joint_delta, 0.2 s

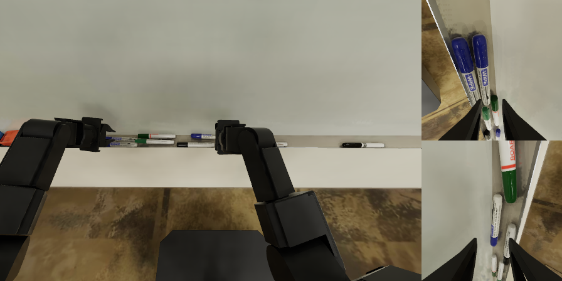R joints -12 -9 15 -89 -117 -65 -28, 547 -10 76, 54 19 -82, -84 0 -55, 39. L joints 14 -33 -7 80 113 61 -22, 554 371 65, 47 -22 -85, 86 -9 50, 25. Torso joints 0. Base. Camera 218 26 622, 50 0 -87, 0 -100 0

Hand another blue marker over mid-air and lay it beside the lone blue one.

R500500500500500500500499 L500500492481500488496495 B500500500
